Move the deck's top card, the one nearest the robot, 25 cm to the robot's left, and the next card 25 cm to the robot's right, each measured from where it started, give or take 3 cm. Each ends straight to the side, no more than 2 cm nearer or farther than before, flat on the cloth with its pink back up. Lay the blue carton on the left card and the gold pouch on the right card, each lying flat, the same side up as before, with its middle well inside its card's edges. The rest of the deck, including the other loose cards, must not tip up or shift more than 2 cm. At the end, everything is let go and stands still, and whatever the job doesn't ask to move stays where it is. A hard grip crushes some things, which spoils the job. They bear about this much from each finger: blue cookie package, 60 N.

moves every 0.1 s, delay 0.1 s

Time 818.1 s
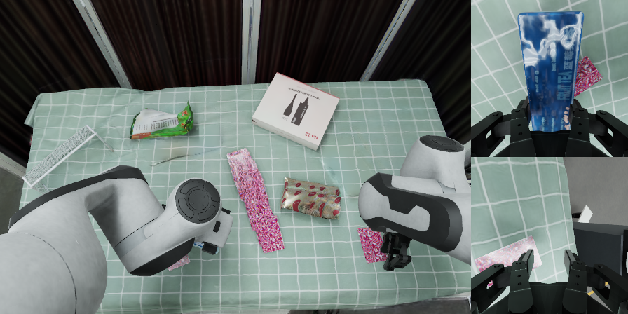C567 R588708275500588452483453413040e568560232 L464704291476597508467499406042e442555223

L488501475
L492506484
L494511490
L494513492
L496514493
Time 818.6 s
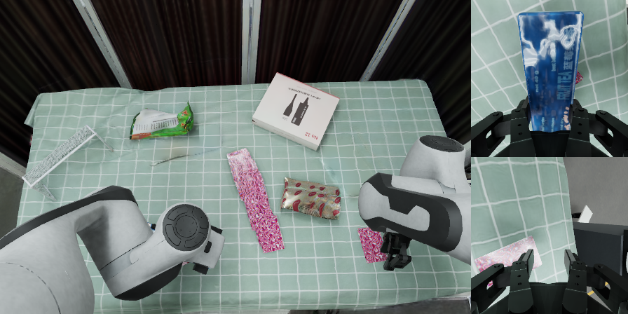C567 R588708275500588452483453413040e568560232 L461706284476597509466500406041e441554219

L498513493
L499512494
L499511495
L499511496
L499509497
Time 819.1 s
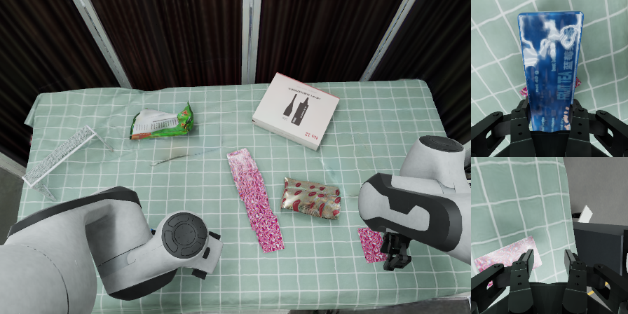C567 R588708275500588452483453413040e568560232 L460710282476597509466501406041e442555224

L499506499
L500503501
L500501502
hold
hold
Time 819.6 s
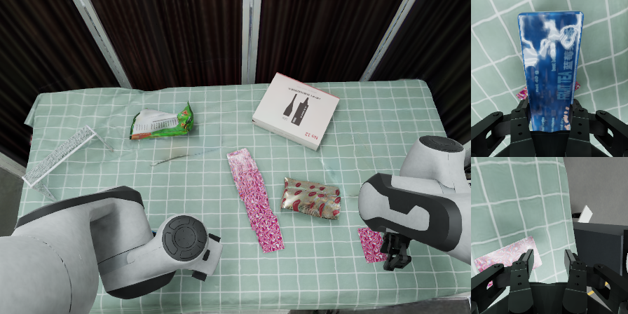C567 R588708275500588452483453413040e568560232 L460712281476597509466501406041e442555226

hold
hold
hold
R499495503502500501500 L500500499500500501530
R498491506504501502500 L500500499500500501530
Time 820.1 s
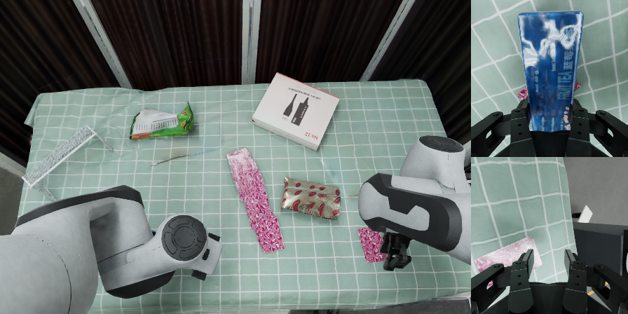C567 R588708275499588452483453413040e568560232 L460712281476597509466501406041e441555226

R495484512508502503500 L500480499500500500530
R493476517511502504500 L500460499500500500524
R490473522514502504500 L513444509500500498515
R488472524515502505500 L525432515500501497506
R486476524515503505500 L546448524500500493478
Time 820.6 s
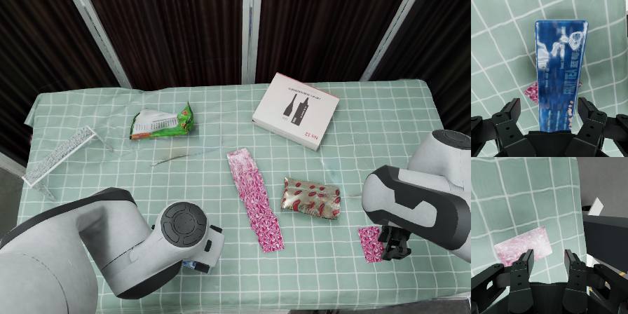C567 R586704282494592462483461409040e567559228 L463706284479597506469500405072e442554221

R483481524515503505500 L561469530498499488478
R482488525515502505500 L570492534495498485481
R481492525515502504500 L573508536492498484490
R481496525514502504500 L576517539491497484500
R481498526514502505500 L580521543491497483500
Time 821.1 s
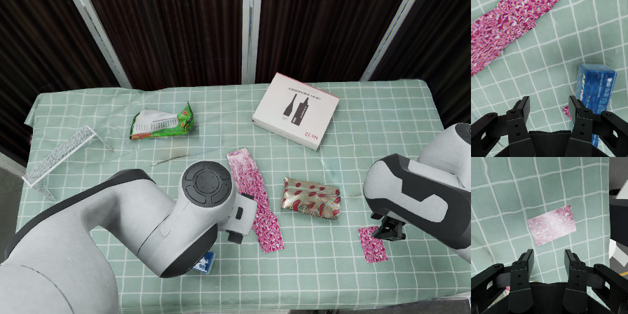C567 R581700294487597481481478404040e565557223 L485695296494600507472505404050e444554219

R481500526514502505500 L582522545492497482500
R481502527514502505500 L584520546492498482500
R483504524512501504500 L576517541494498484500
R484505521510501503500 L567513537495499485500
R488505515507500502500 L550509527497500489500
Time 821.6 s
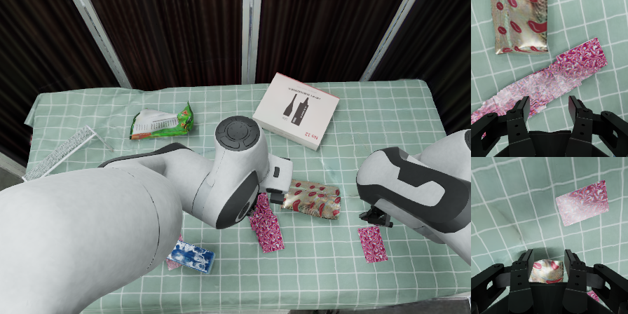C567 R576700304480598499478495403040e565557224 L513701311513599498479501402050e451562242

R490504510504500501500 L536504520498500491500
R492503505 L522500512499501494500
R493501503 L513496507500501496500
R494500503 L507494504500502497500
R494500502 L505493501500502497500
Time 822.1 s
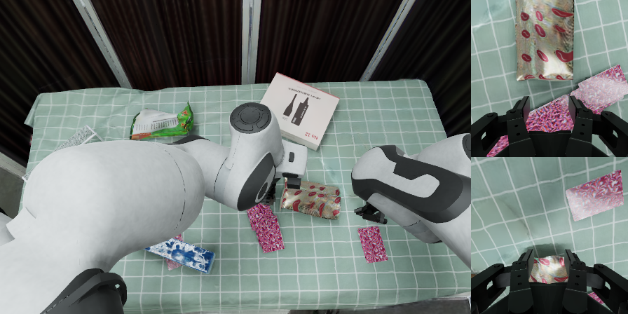C567 R575701307479598504477499403040e565557226 L523705317520598496481500402050e455569251

R494500502 L504493500500502497500
R494500502 L504494500500502498500
R495500502 L503494499
R496500501 L502495499
L501496498
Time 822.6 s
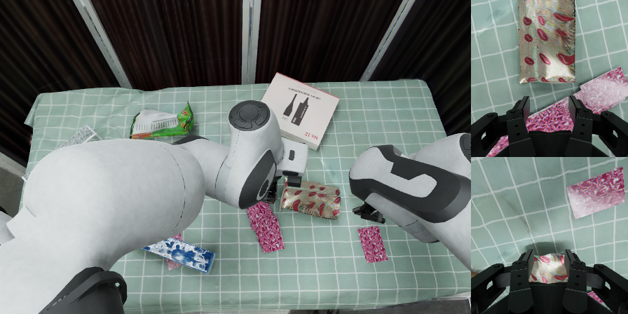C567 R573701307478598504478499402040e564557226 L524704317522597495479500402050e455569251

L499497498
L499497498
L498497498
L498497498
L498498498
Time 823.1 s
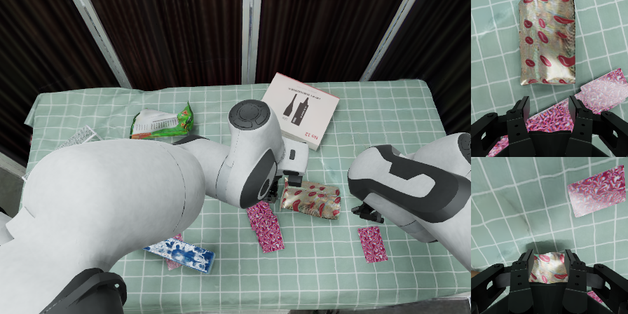C567 R573701308478598504478499402040e564557226 L524703318522597496479500402050e455569251

L498499497
L498500498
L498501498
L497501499
L498501499
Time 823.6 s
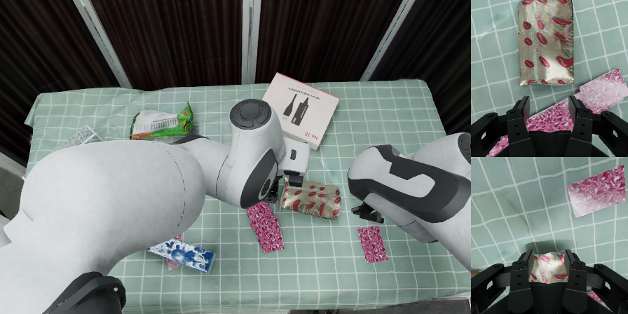C567 R573701308478598504478499402040e564558226 L524703317522597495478500402050e455568250

hold
hold
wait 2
R500509500 L500508500
R499517500500499500500 L500517500
R498525500 L500524500
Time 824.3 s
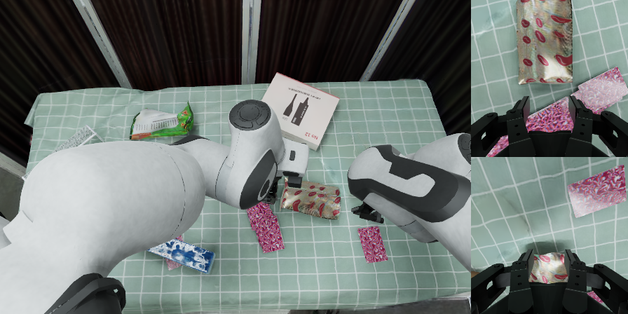C567 R573701308478598504478499403040e564558227 L524703316522598495478500402050e455568250

R497530500 L502530501
R496532501 L504535503501498499500
R496532503 L505537504
R492522505 L510530504
R490513508 L514521504
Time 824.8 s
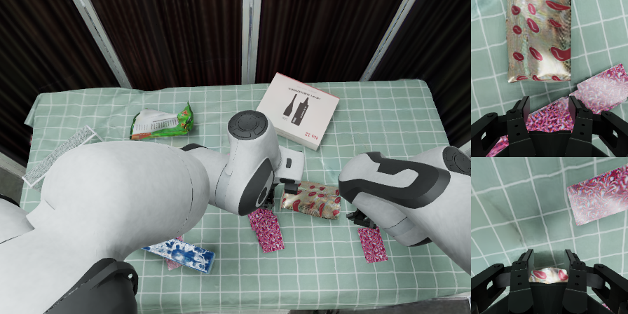C567 R572711306479598504478499402040e565561234 L522710315521598494479498402050e456571253

R487504509 L519513505
R486500510 L521508506
R485498509 L522506507
R484498508 L522507507
R487499507 L517509508
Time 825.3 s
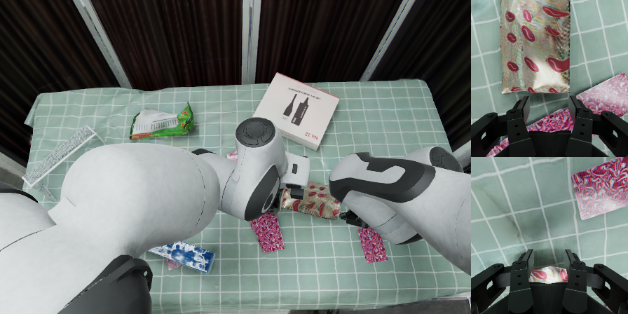C567 R569714307478598503479499402040e565563238 L526713313521598494480498402050e458572254

R490499506 L513509509
R491499505 L511509509
R491499505 L511509509
R492499505 L511509508
R492499504 L511509508
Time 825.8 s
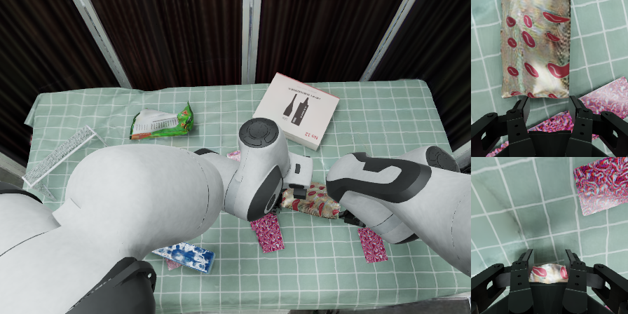C567 R568714308479598504479499402040e565563238 L527713313521598494480499402050e459573254

R493498504 L511507507
R493496502 L511504505
R493489502 L510497503
R493483501 L510489502
R493476500 L510483501
